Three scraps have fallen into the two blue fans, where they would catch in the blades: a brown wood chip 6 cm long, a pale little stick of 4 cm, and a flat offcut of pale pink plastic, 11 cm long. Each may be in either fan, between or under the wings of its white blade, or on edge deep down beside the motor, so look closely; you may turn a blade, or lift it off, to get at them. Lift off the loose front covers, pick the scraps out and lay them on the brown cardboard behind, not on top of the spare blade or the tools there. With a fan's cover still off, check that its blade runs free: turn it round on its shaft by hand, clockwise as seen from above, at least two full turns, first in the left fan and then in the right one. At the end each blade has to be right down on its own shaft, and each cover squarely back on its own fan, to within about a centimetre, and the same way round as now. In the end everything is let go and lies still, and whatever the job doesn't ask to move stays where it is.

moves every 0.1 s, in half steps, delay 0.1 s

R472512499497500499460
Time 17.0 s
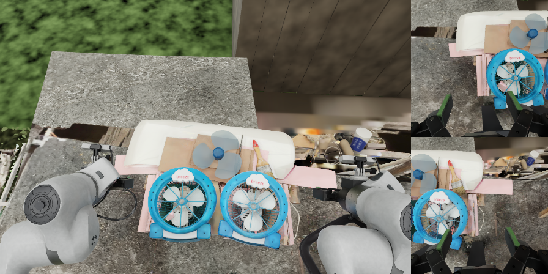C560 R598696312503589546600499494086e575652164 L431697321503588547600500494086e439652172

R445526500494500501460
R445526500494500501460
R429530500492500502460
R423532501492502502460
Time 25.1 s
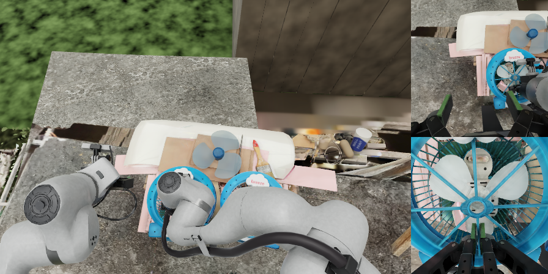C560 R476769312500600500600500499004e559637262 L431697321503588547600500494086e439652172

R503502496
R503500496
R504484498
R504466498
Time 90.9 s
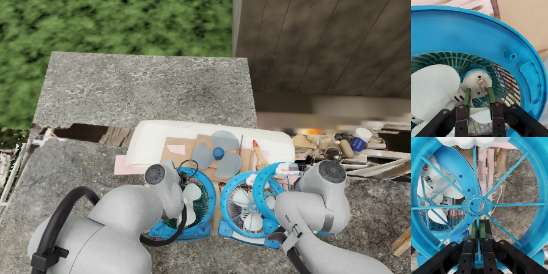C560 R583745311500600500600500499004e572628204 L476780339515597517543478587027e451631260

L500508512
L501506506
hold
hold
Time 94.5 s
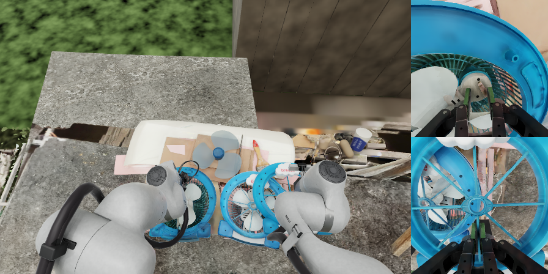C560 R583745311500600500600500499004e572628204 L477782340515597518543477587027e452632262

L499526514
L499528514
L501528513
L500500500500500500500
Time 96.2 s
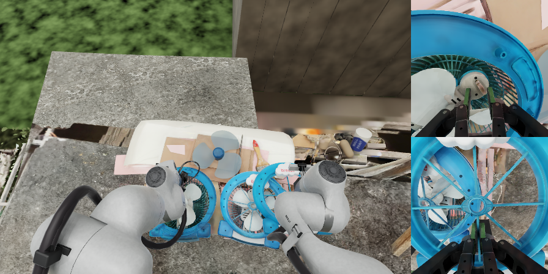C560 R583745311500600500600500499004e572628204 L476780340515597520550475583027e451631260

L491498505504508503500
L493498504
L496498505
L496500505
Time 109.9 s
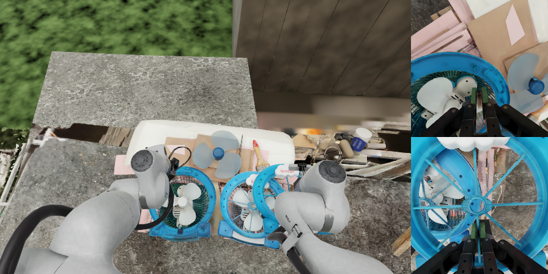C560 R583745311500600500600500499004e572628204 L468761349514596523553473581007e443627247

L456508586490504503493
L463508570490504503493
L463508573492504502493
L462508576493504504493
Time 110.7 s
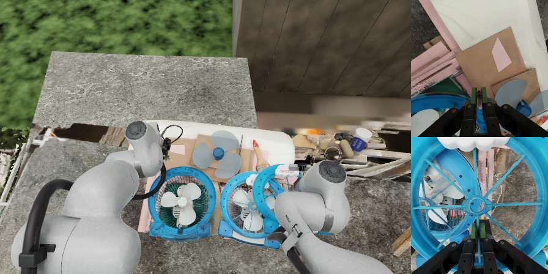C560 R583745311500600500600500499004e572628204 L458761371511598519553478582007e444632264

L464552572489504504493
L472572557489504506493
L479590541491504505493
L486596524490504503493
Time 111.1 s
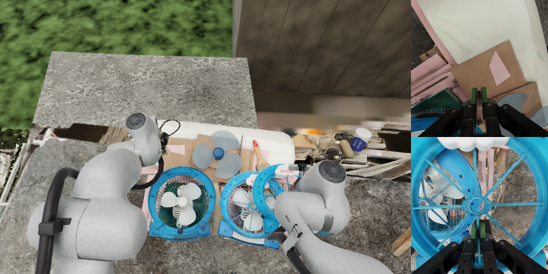C560 R583745311500600500600500499004e572628204 L454768380509598515554482582007e445637274

L491572516495504503493
L493562516
L494552515
L497548511
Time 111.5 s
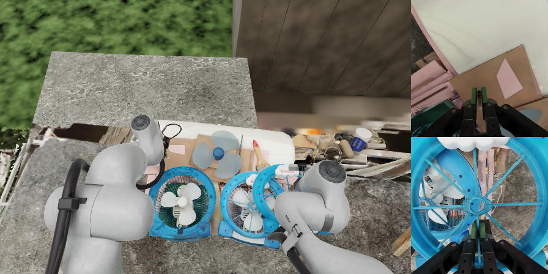C560 R583745311500600500600500499004e572628204 L453781381507599511555487583007e447644283

L499536510
L500532509
L500526509
L500524509
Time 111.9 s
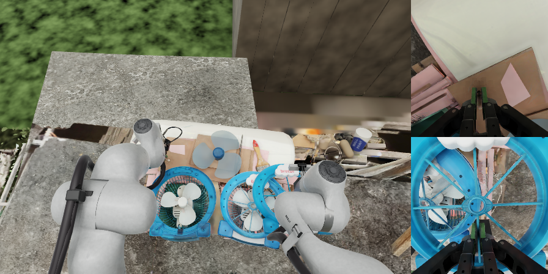C560 R583745311500600500600500499004e572628204 L452787381506599511555488582007e447646287

L501522506
L501516506
L501514506
L501514506
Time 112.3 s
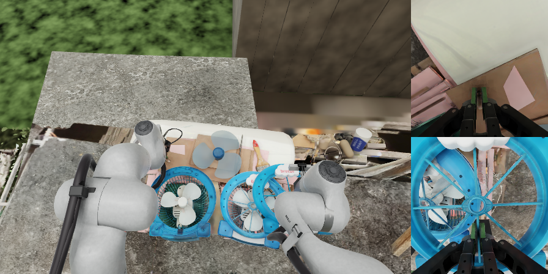C560 R583745311500600500600500499004e572628204 L452790381506599511555488582007e447648288

L501516506
L501514506
L501508506
L501504506503500496523
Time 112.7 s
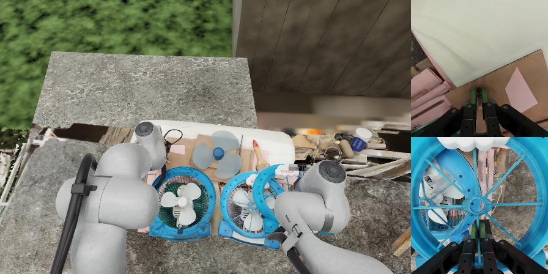C560 R583745311500600500600500499004e572628204 L452792381506599511555488582007e447649290

L501500506503500496523
L501500506503500496522
L502500504502500495514
L502500504501500497505
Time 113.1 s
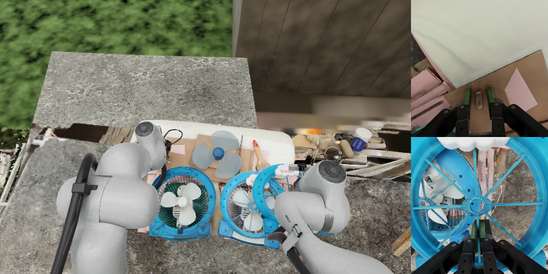C560 R583745311500600500600500499004e572628204 L453792382507599511555487582030e447649290

hold
hold
hold
hold
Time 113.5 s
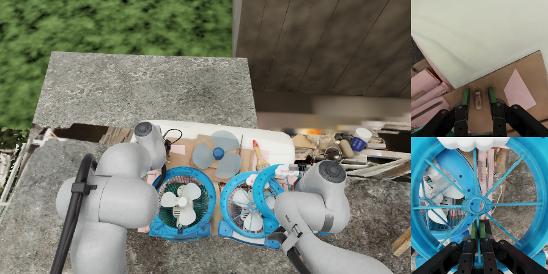C560 R583745311500600500600500499004e572628204 L453792382508599511555486582030e447649290

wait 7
L498472496
L497446495
L496418489500508500470
L496396477496518502470
L495382462494532506473
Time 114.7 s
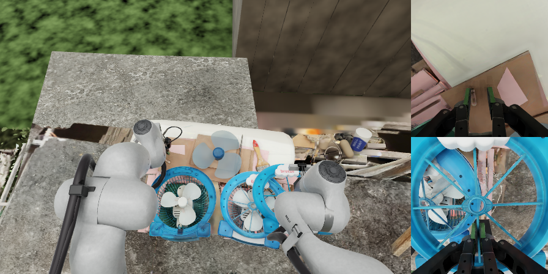C560 R583745311500600500600500499004e572628204 L453785385509599513557484581018e447647287

L493376449493542508482
L496384434493548508492
L496394422491550509500
L500420404491550509500
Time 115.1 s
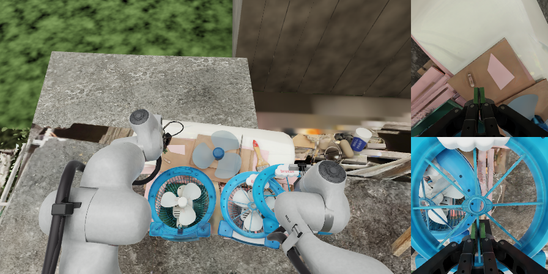C560 R583745311500600500600500499004e572628204 L455771383509599511571486569000e445640279

L504438391492552511500
L509462379494550510500
L513476370494550510500
L507484389493538508500
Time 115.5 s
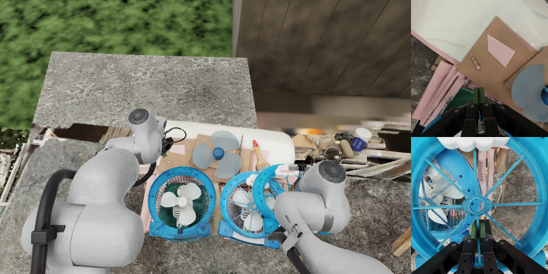C560 R583745311500600500600500499004e572628204 L457763370508599507588489546000e444634268

L507488389495538507500
L506488387496540509500
L503488402496534509500
L505486397498536508500
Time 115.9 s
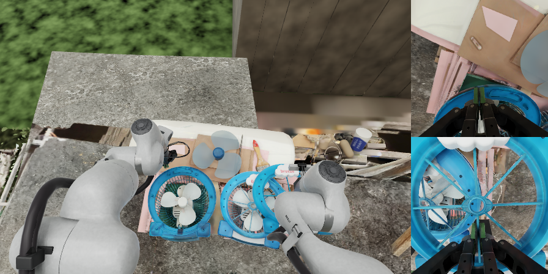C560 R583745311500600500600500499004e572628204 L460763358507600504595492529000e444630260

L507486393498540508500
L505488406499534507500
L507488400499536507500
L507488396500538509500
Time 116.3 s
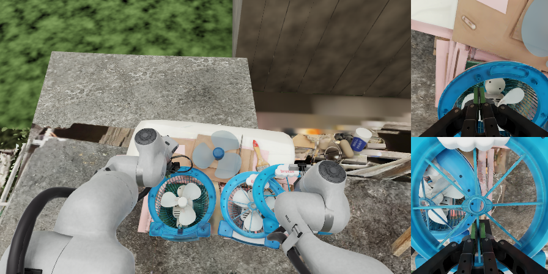C560 R583745311500600500600500499004e572628204 L462763348506600502599494514000e443628254

L503488409500534509500
L504488404500536509500
L506488399502540508500
L504490411501534506500
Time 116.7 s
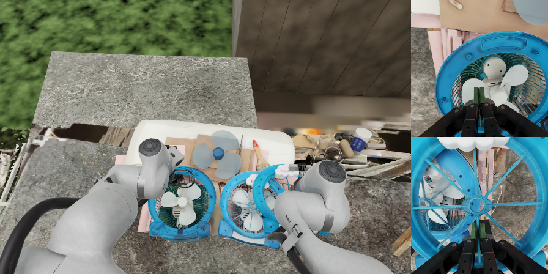C560 R583745311500600500600500499004e572628204 L465763337504600500600496497000e443626246

L504494409501528506500
L504498411501524506500
L503502414501522506500
L500500429503518505500
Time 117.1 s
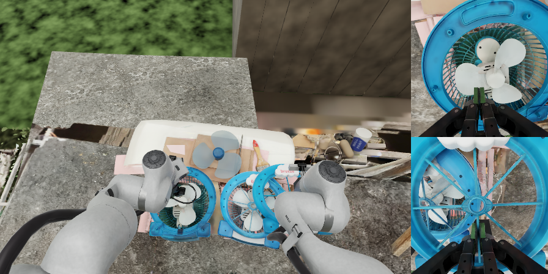C560 R583745311500600500600500499004e572628204 L468764326502600498599497483000e442625238

L497500440505512504500
L494502448505508504500
L495502453505504504500
L496502459
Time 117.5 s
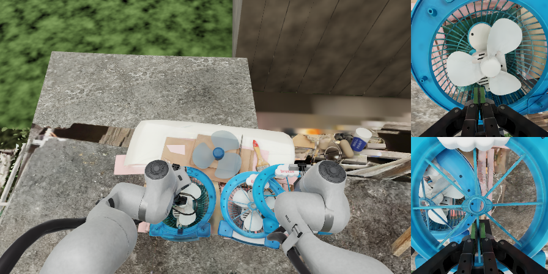C560 R583745311500600500600500499004e572628204 L469765319502600498598498478000e441625233

L496502463
L498500467
L498500467
L500500466
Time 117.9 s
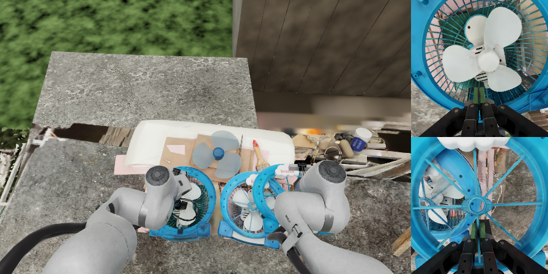C560 R583745311500600500600500499004e572628204 L469766315501600499597499476000e440625231

L500500470
L498498476
L498496480
L498496483
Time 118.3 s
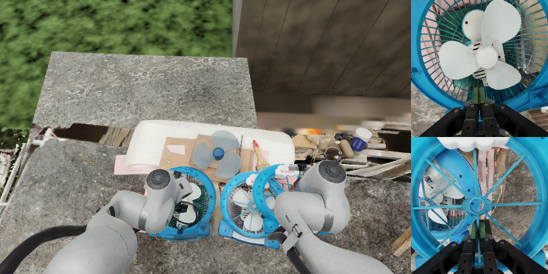C560 R583745311500600500600500499004e572628204 L470767313501600499597499476000e440625229

L497494486
L498494488
L496496493
L495498496
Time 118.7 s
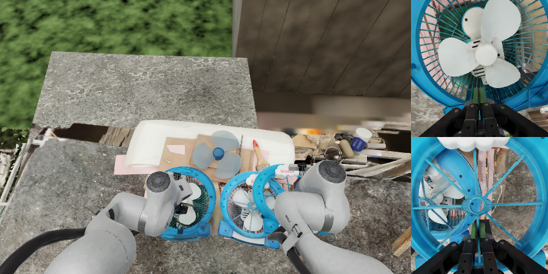C560 R583745311500600500600500499004e572628204 L470766312501600500597499477000e440625228

hold
hold
hold
hold
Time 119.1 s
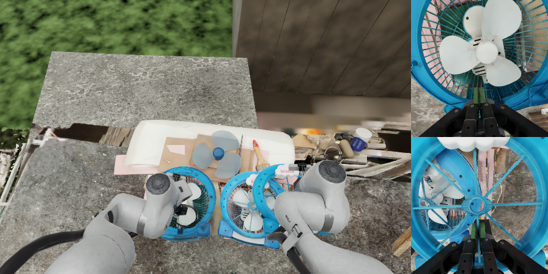C560 R583745311500600500600500499004e572628204 L469766311500600500597500477000e439625226

hold
hold
hold
hold
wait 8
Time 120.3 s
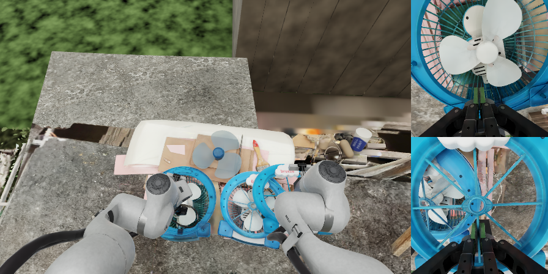C560 R583745311500600500600500499004e572628204 L469766311500600500597500477000e439625227

hold
hold
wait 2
L499528503
L499558507
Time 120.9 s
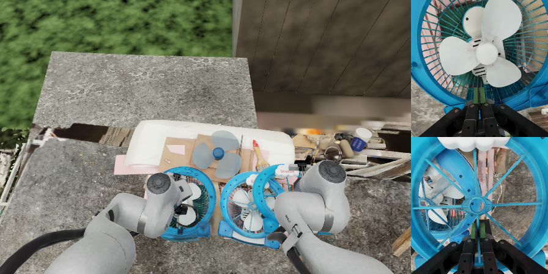C560 R583745311500600500600500499004e572628204 L469767311500600500597500477000e440625228

L498560505
L487570505
L477568508
L458548532
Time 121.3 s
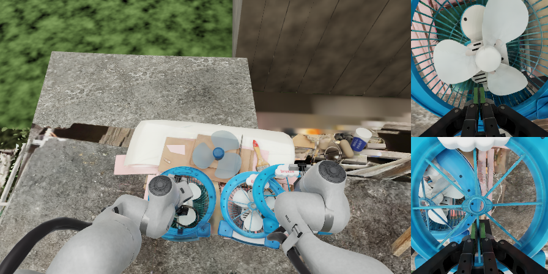C560 R583745311500600500600500499004e572628204 L469774312500600501597500477000e442625237

L445532553
L452514554
L468506570
L487502580
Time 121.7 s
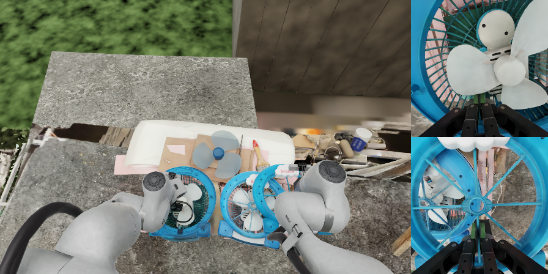C560 R583745311500600500600500499004e572628204 L463779318500600500598500479000e443627246

L498502592
L500504571496506500500
L519506563494504501500
L536504558494504501500
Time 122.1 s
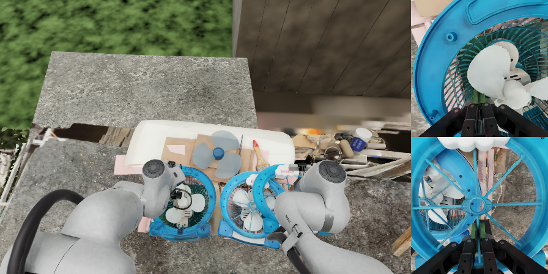C560 R583745311500600500600500499004e572628204 L463779332500600502598500478000e445629255

L553500562494504501500
L549500544494504501500
L567502527494502501500
L579502511494500501500
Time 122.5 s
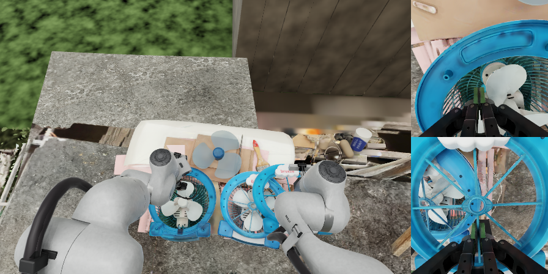C560 R583745311500600500600500499004e572628204 L468778340501600502597500476000e447630260

L595500503494500501500
L576498497494500501500
L573498478494498501500
L567498461494498501500
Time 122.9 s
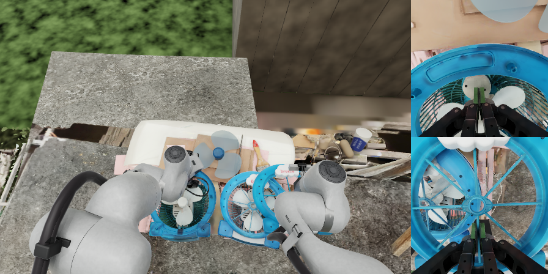C560 R583745311500600500600500499004e572628204 L480779342501600502597499476000e450632263

L574496443
L557496450
L540496432
L523496414
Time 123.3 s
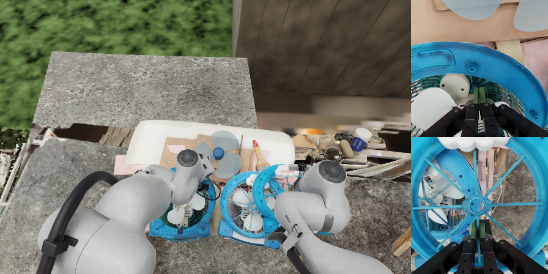C560 R583745311500600500600500499004e572628204 L491779337502600501597499476000e453632263

L517494397
L510488415
L491482414
L471482413
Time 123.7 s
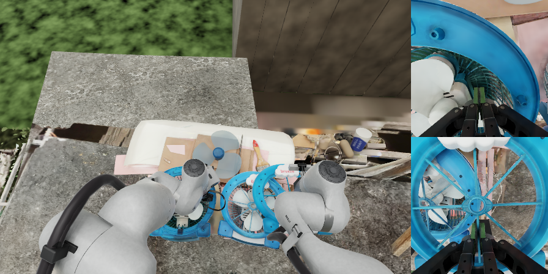C560 R583745311500600500600500499004e572628204 L494781326500600498597499476000e453631259

L456482403
L465482419
L451482431
L436482442
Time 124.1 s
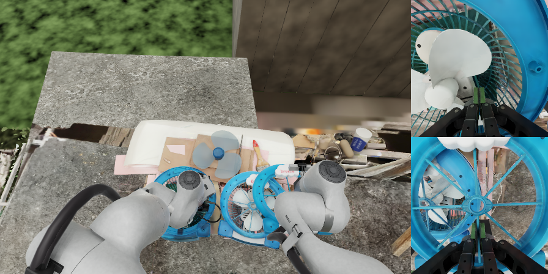C560 R583745311500600500600500499004e572628204 L489781316499600498597500476000e451629253

L417484445
L429484459
L423484481
L420484500
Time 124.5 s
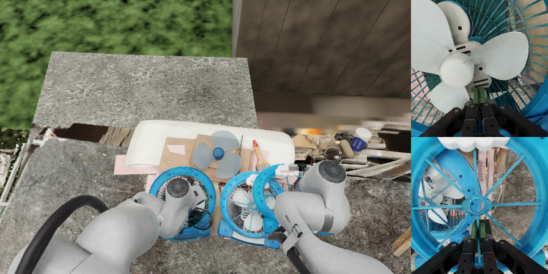C560 R583745311500600500600500499004e572628204 L478781310499600498597501477000e447627247

L410486515
L429488512
L440490528
L453490547
